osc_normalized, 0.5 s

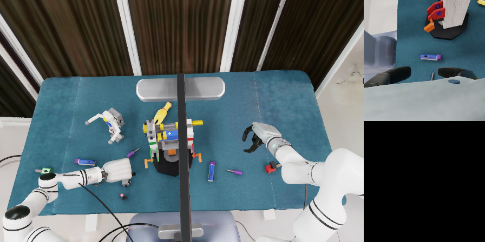R 393 -251 257, -7 64 -76, 98 -8 -16, 40, tips -11 95 125, -26 126 149, -24 69 86, -40 74 74, -55 78 62. L 381 226 64, 25 3 -97, 11 -99 0, 54, tips -11 87 130, 2 134 152, 10 72 83, 28 75 80, 45 79 71. Camera -43 0 1238, 49 -2 -87, -6 -100 -1

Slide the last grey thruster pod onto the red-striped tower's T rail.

[0.000, 0.000, 0.000, 0.000, 0.000, 0.000, 0.16, 0.000, 0.000, 0.000, 0.000, 0.000, 0.000, 0.000, 0.000, 0.000, 0.000, 0.000, 0.000, 0.000, 0.000, 0.000, 0.011, 0.002, -0.045, 0.000, 0.004, -0.001, 0.04, 0.000, 0.000, 0.000, 0.000, 0.000, 0.000, 0.000, 0.000, 0.000, 0.000, 0.000, 0.000, 0.000, 0.000, 0.000]
